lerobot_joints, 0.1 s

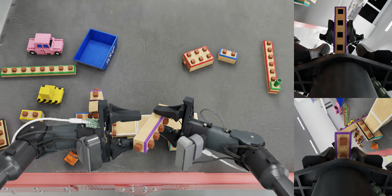R joints 10 70 -33 -79 -48 -7, 270 -67 198, 46 85 -26, -51 1 -86, 31. L joints -18 80 -44 81 -63 1, 230 -5 232, 12 -99 -11, 52 -3 85, 57. Camera -6 -4 840, 46 -5 -88, -4 -100 3
{"right_j1.pos": 10.1, "right_j2.pos": 70.4, "right_j3.pos": -32.8, "right_j4.pos": -79.0, "right_j5.pos": -48.2, "right_j6.pos": -6.9, "right_grip.pos": 36, "left_j1.pos": -17.6, "left_j2.pos": 79.8, "left_j3.pos": -44.3, "left_j4.pos": 80.7, "left_j5.pos": -63.0, "left_j6.pos": 0.9, "left_grip.pos": 66}

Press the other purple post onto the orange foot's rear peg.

{"right_j1.pos": 10.1, "right_j2.pos": 70.4, "right_j3.pos": -32.8, "right_j4.pos": -79.0, "right_j5.pos": -48.2, "right_j6.pos": -6.9, "right_grip.pos": 0, "left_j1.pos": -20.1, "left_j2.pos": 82.2, "left_j3.pos": -43.9, "left_j4.pos": 76.7, "left_j5.pos": -63.1, "left_j6.pos": 5.4, "left_grip.pos": 64}
